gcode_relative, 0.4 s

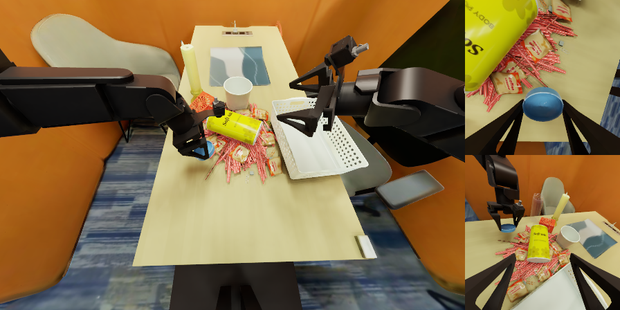R 486 -108 226, 48 77 -42, 88 -41 25, 87. L 450 96 95, -10 -36 -93, -95 -23 20, 60. Base. Camera 221 24 443, 51 -2 -86, -2 -100 1

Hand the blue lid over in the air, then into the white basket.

T1 G91 G1 X-0.7 Y3.5 Z-3.1 A3.6 B-11.2 C10.8 S87.3
T2 G91 G1 X8.3 Y-19.8 Z29.8 A-14.9 B5.4 C4.0 S48.7
